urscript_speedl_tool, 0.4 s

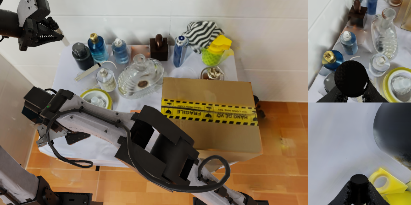R -250 662 222, -19 97 15, -41 -22 88, 17. L -263 444 415, 71 63 29, 33 7 -94, 17. Camera 678, -1 90 43, 100 1 0

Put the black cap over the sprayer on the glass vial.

speedl(in_tool([-0.009, -0.006, -0.093, 0.01, 0.15, 0.00]), a=5) # right
rq_move(225) # right
speedl(in_tool([0.000, 0.000, 0.000, 0.00, 0.00, 0.00]), a=5) # left
rq_move(248) # left
